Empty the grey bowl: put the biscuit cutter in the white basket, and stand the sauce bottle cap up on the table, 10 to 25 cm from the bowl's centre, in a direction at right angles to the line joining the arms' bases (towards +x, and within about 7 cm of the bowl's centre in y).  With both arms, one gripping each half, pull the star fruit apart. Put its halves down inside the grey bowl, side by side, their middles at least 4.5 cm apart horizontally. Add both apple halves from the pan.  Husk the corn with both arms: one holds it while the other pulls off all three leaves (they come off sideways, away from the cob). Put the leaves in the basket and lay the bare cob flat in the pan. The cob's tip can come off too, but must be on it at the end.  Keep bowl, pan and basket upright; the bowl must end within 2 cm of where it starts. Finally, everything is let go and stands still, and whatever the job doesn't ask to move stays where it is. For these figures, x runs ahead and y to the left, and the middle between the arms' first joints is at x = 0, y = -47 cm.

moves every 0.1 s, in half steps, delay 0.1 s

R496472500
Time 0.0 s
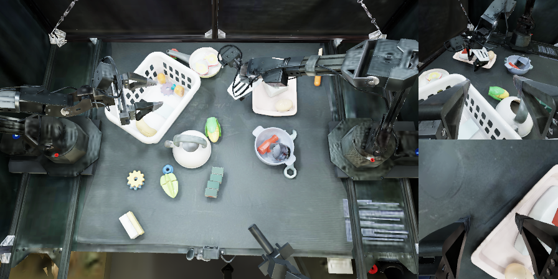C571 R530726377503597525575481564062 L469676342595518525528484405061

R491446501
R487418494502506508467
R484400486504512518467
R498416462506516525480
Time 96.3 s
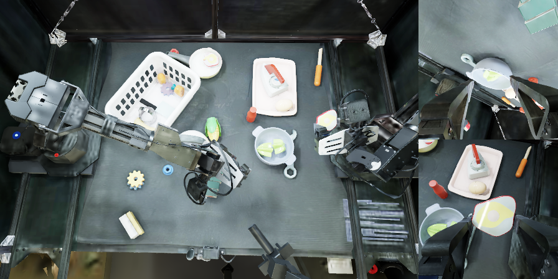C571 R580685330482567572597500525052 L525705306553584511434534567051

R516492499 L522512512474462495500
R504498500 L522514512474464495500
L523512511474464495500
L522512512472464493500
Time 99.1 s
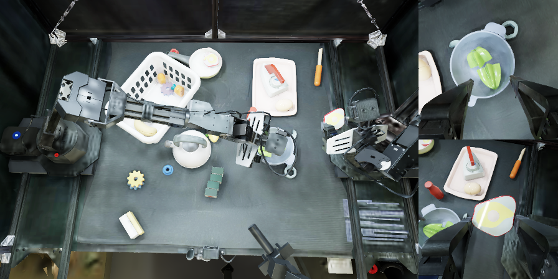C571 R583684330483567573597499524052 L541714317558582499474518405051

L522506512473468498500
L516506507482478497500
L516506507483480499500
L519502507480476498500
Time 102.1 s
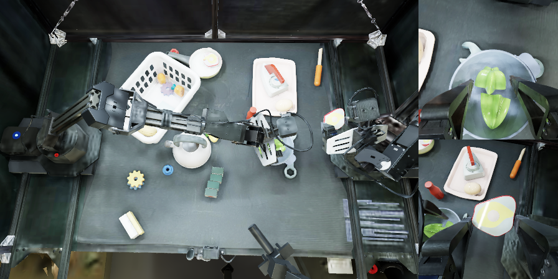C571 R583684330483567573597499524052 L554723321566574510521494402051

L511512503
L508510502
L506504501
hold
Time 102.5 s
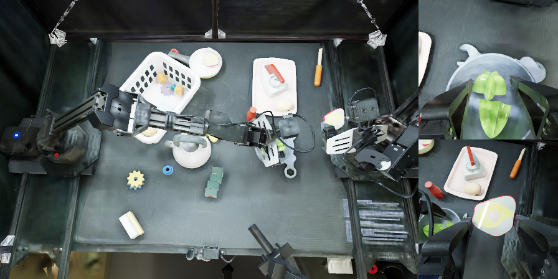C571 R583684330483567573597499524052 L556725320566574510521494402051

L498500504
hold
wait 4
L498500501500500500460
L498500501500500500460
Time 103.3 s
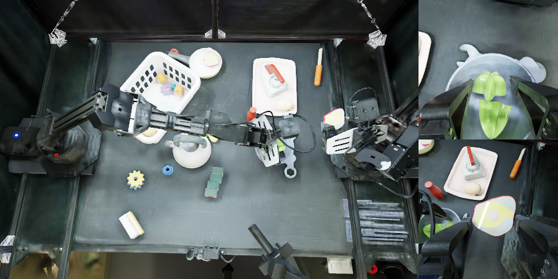C571 R583684330483567573597499524052 L556725321566574510521494402046

L498502501500500500460
L497504499501500502460
L497502499500500500460
L497504499501500502460
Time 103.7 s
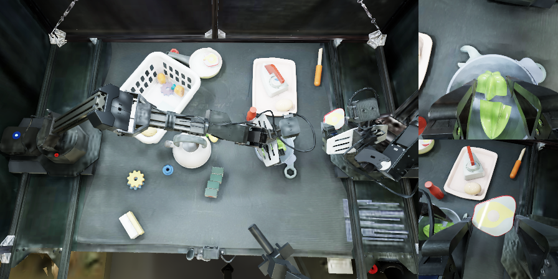C571 R583684330483567573597499524052 L556724321567574510521494402040

L497504499
L497504499
L497504499
L497504499
L497504499
L497504499
L497504499
L497504499
L498506501
L497504499
L497506499
L497504499
L497506499
hold
L499496498
L499488498
L502488499499502510490
L506486499499506517490
L511498498497508525465
L512504497496510528469
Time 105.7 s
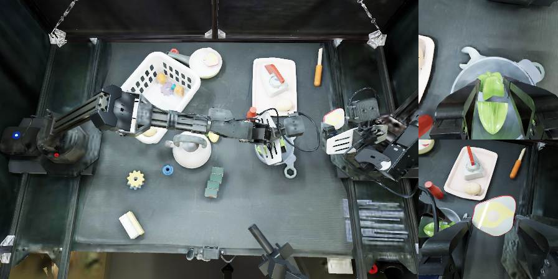C571 R583684330483567573597499524052 L556722321561578509518497402029

L509514495494508525473
L504518500496506521487
L498526508497502514500
L495526508500500507500
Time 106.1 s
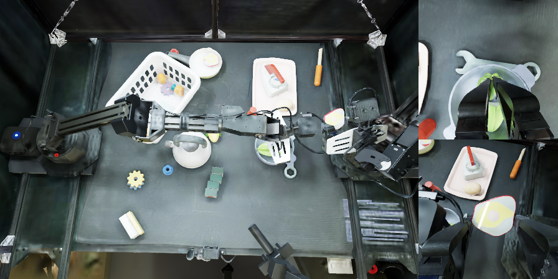C571 R583684330483567573597499524052 L558721320552585505513497401000

L494528506
L494528506
L493528507
L493528507
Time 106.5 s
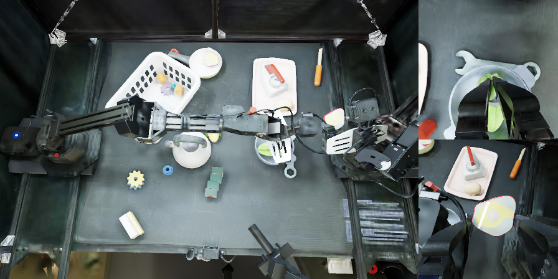C571 R583684330483567573597499524052 L559721320552585504513497401000

L493528507500498507500
L493526507500498507500
L493526507499498506540
L491528505499498506540
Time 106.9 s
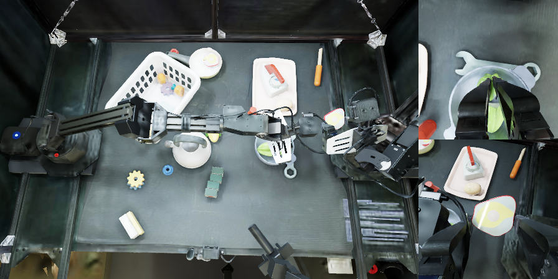C571 R583684330483567573597499524052 L559721320552586504513497401004

L493524507500500504539
L498512504501500502519
L499506503500500500507
hold
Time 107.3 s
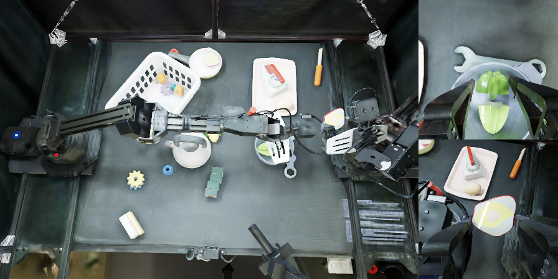C571 R583684330483567573597499524052 L558725320549587504513497401048

hold
hold
L499496506
L502490499
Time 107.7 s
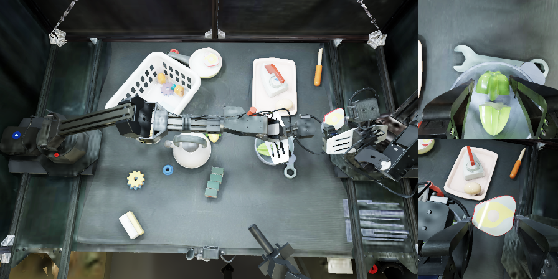C571 R583684330483567573597499524052 L557726321549587504514497401048

L503490498
L503486498
L503488498
L503488498
L503488498
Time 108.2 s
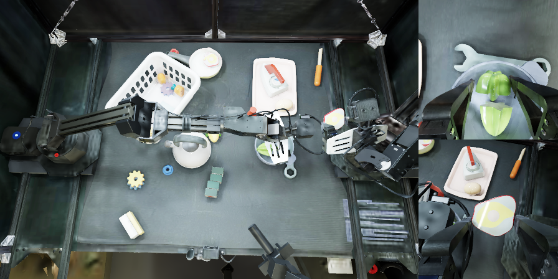C571 R583684330483567573597499524052 L557727321549587504513497401048

L503486498
L503490498
L503488498
L502490499
L503490498
L503490498
L502494499
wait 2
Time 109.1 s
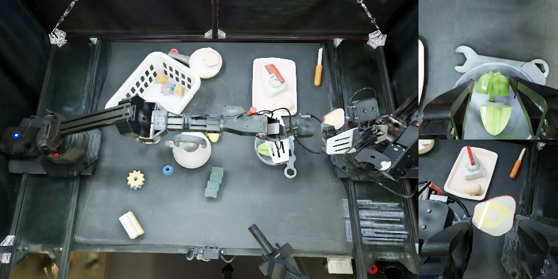C571 R583684330483567573597499524052 L557725321549587504513497401048

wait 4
L487474498
L477444498
L464436499503510505510
L454444498507522512510
R479512501500502500490 L439460500510532517506
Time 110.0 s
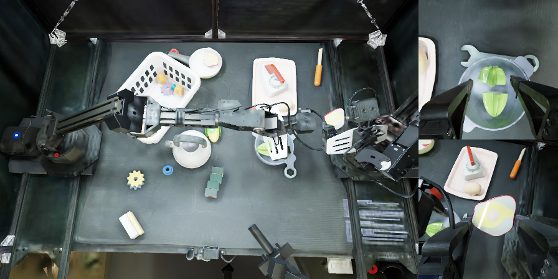C571 R583684330483567573597499524052 L555717321550587504512498401052

R458526500 L427472500510538520500
R440536502500506500490 L427482503509536518500
R431540502500506500490 L430490508506532517500
R435536505 L438500510505524516500
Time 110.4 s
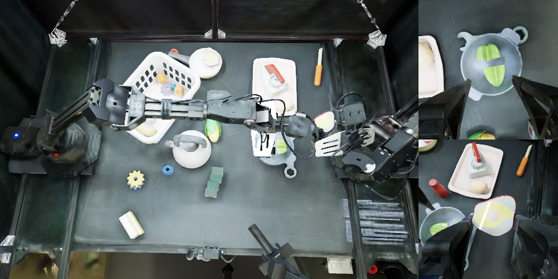C571 R577688329483567573597499524052 L544708320543590500488505401058

R435536505501504502490 L441500511504524514500
R429538504501506502490 L438500510504526514500
R434536503499506503490 L442500510504526514500
R432536504499506503490 L440498509502526515500
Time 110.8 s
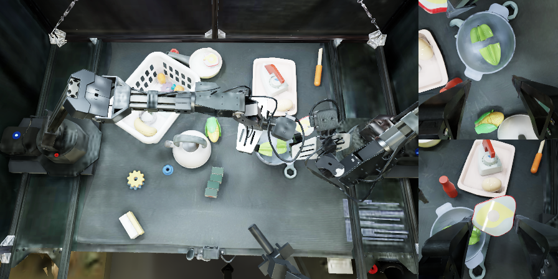C571 R564696329486566574598498521052 L532704322536593496468509406058

R429536504499506503490 L433500509502528515500
R437532504 L440504509501524513500
R444528504498506504490 L434500508502530515500
R447526505498506504490 L423500508502536518500
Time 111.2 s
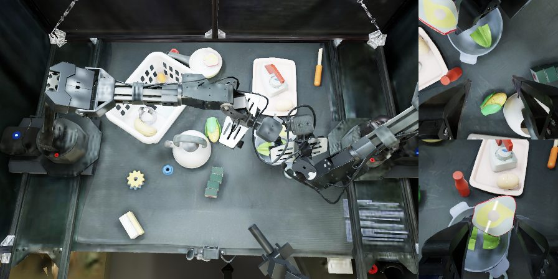C571 R553702329487566574598497519052 L522700323530595493451509413058

R464516506 L443504507499524514500
R483504506 L441502508498524513500
R494496506 L430504508501532516500
R497494507 L445506506498524513500
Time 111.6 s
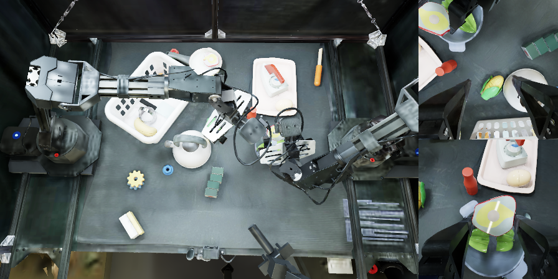C571 R548706329488567574598497518052 L512696325524597490434508425058

R499494506 L442506505498524513500
R499494506 L430506505498532515500
R499494506 L445508506497524514500
R498496504 L442506505495524515500
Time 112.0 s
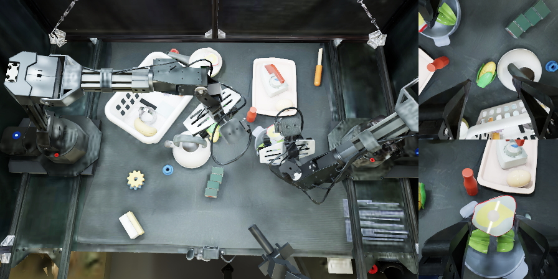C571 R548706329489566574598498517052 L502692326518598487421506439058

R498496501 L430506505496532517500
L444510504497524514500
L441508503495526515500
L437508501495530515500
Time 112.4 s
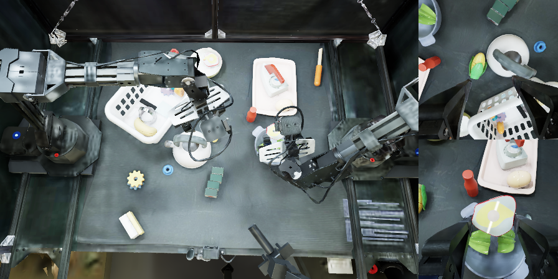C571 R548705330488567574599499517052 L493688327512598485411503454058

L447510502494524513500
L452512502494520513500
L454514502494520513500
L456514501494518513500
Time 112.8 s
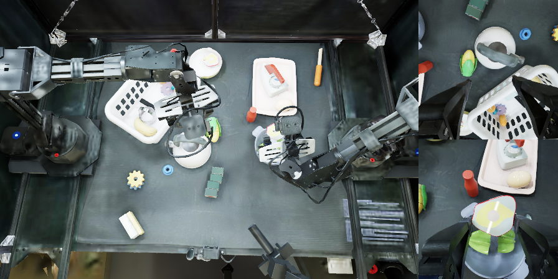C571 R548705330488567574599499517052 L485685328506598482405500469058

L461516501494516513500
L472520501494510513500
L477522500494508513500
L478524499493508511500
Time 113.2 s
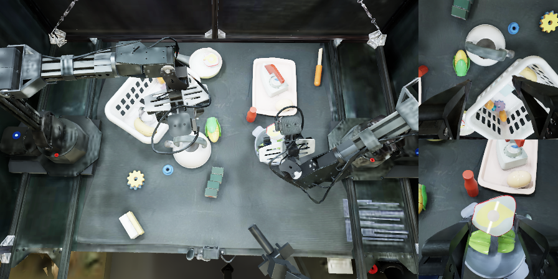C571 R548705330488567574599499517052 L480683329503598481403499478058

L477522500495508510500
L477522500495508510500
L478522499496508512500
L483522499496506512500
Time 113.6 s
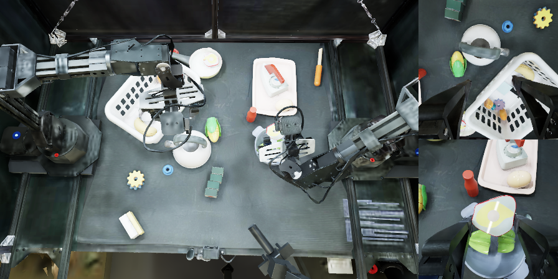C571 R548705330488567574599499517052 L476682329501598480401498484058

L487526498496502512500
L491528501495500510500
L494530501495500510500
L496528500495500510500
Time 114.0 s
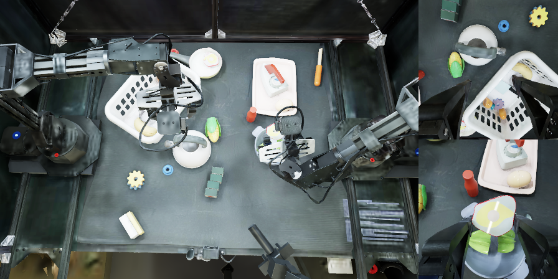C571 R548705330488567574599499517052 L475682329500598480401497486058

L497528499496500509500
L496528498496500509500
L497526499496498509500
L500522500498498508500
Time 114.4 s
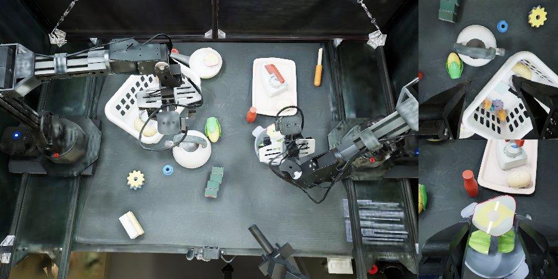C571 R548705330488567574599499517052 L475683329498598479401495486058

L498512501
L500506500
hold
hold
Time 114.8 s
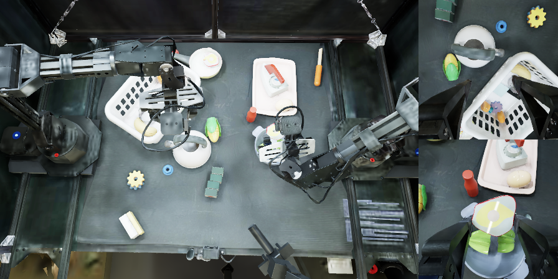C571 R548705330488567574599499517052 L475685329496597478401493486058

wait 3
R498514504507498500490
R496528505513500502490
R498538504514498501490
R501536502512496497490
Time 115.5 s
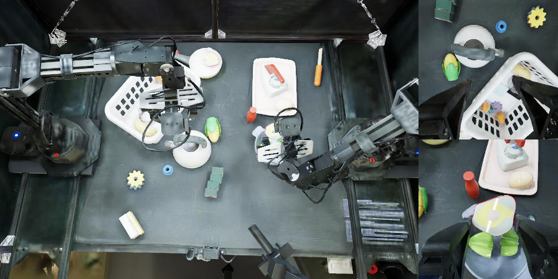C571 R547707330488564576599501515052 L475685329496597478401492486058

R506534501510496496490
R506528501507498496490
R506526501504496495490
R507524500502496496490
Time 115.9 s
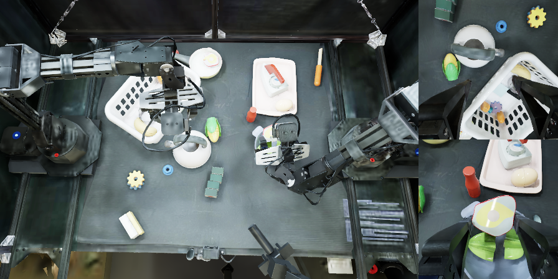C571 R546711331487560579599501516052 L475685329496597478401492486058

R507524500
R510524501502498496490
R508520502504498495490
R510516501503498493490
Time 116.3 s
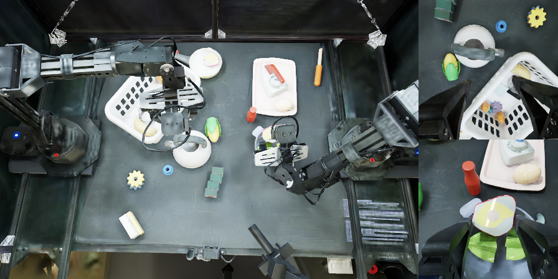C571 R546714331487560579599501516052 L475686329496597478401492486058

R509510499501498494490
R507508500
R507506500
R509506499
R509506499
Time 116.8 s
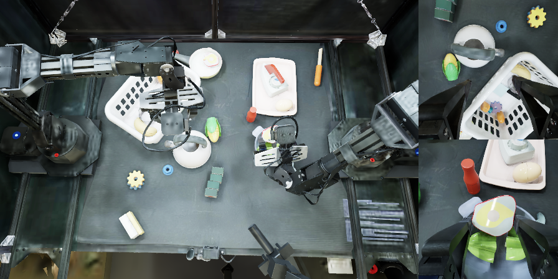C571 R546715331487560579599500516052 L475686329496597478401492486058

R504504500501498497514
R504502502502500499510
R501502502502500499509
hold
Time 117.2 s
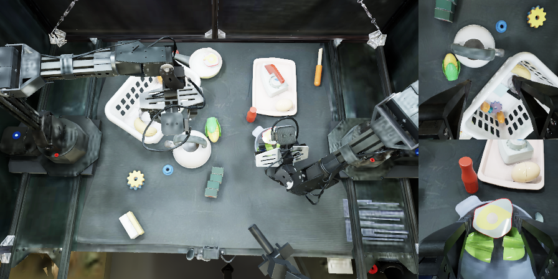C571 R547716331487560579599499517059 L475686329496597478401492485058

hold
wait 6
R501474486 L500500500498500489500
R503448475 L502498499499502479500
R487428487490504504500 L502494499499502468500
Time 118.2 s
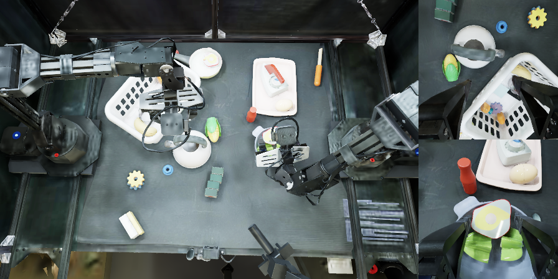C571 R548714330488559580599497516060 L475686329498597478401495486058

R469426507482508504500 L502492503500500462500
R469442519483510506500 L500494504500498469500
R464456541483514506500 L500496504499498472500
R457466552483512506500 L503496505499498472500
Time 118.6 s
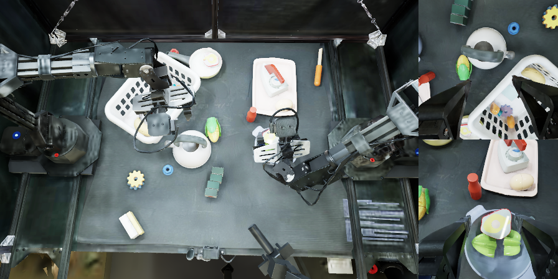C571 R545704331491564576599498514060 L475686329516596477402513487058

R449466566481512507500 L503496505498498471500
R460474550485510507500 L501496506499498479500
R458476550485510507500 L500498504499498484500
R451476554484510508500 L499498503501498486500
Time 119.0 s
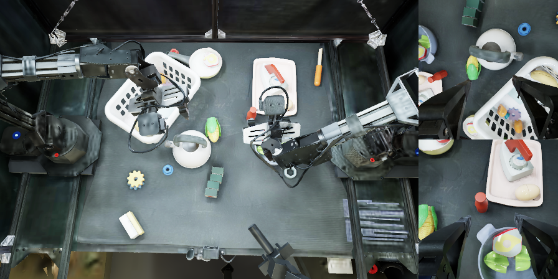C571 R539701339495570571600498509060 L476686329528593477404526487058

R445476567481512507500 L500498504501498483500
R460484553487510506500 L500498504502498487500
R457486552488510507500 L502498503500498493500
R450488556487510506500
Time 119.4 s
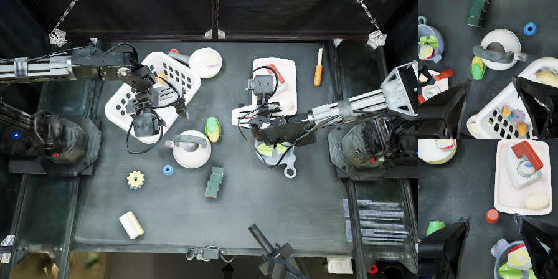C571 R532699349498577564600500503060 L476686329536591477407534487058

R442488571484512505500 L500498504
R457488557490510506500 L499498503
R457490557488510507500 L499498503
R450492559487510506500 L500498504
